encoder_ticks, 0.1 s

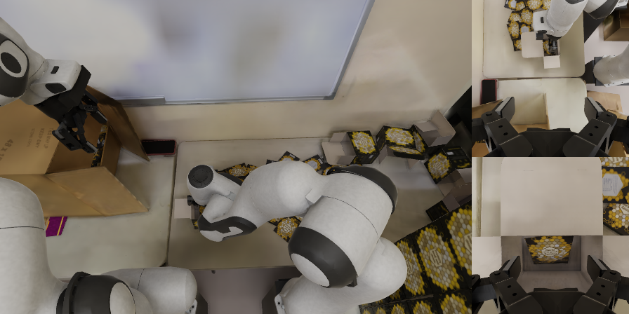R joints 36 -1 9 -151 -18 157 14, 326 93 129, 19 1 -98, 6 -100 0, 81. L joints 0 -30 19 -107 -7 73 61, 325 332 561, -1 -30 -96, -100 2 1, 85. Camera -102 11 1097, 55 -3 -84, -4 -100 1
2463,2032,2151,325,1840,3835,2204,81,2049,1703,2264,828,1967,2875,2740,85

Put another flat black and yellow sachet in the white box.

2463,1946,2130,310,1982,3732,2095,85,2049,1703,2264,828,1967,2875,2740,85
